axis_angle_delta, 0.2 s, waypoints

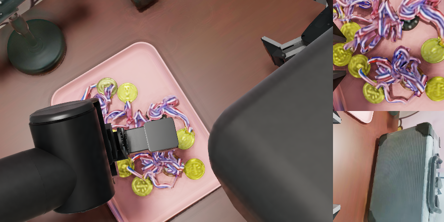R 260 -224 148, 80 15 -58, 17 -99 -1, 107. L 259 141 25, -1 0 -100, -91 41 0, 43. Camera 132 101 946, 14 -11 -98, -60 -80 0

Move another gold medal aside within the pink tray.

left position: 0.0 -0.5 2.5; rotation: 0.00 -0.05 1.00 1.0; gripper: 4.3
